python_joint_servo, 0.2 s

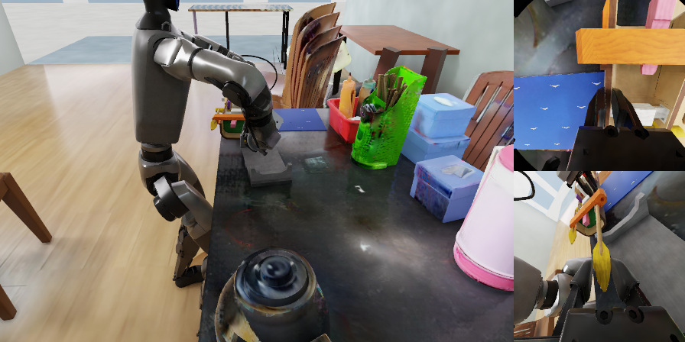R joints -68 -76 113 -4 94 -11 44, 189 -92 87, 7 90 -43, 65 -37 -66, 25. L joints -68 55 -77 21 -5 0 -65, 279 146 58, -9 -20 -98, -91 42 0, 8. Camera -124 -886 519, 33 78 -54, 92 -39 0
right.servo_j([-1.184, -1.321, 1.971, -0.077, 1.642, -0.185, 0.767])
right.gripper.move(0.025)
left.servo_j([-1.191, 0.964, -1.339, 0.362, -0.090, 0.005, -1.140])
left.gripper.move(0.008)

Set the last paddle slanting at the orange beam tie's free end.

right.servo_j([-1.179, -1.287, 1.957, -0.044, 1.665, -0.195, 0.754])
right.gripper.move(0.000)
left.gripper.move(0.000)
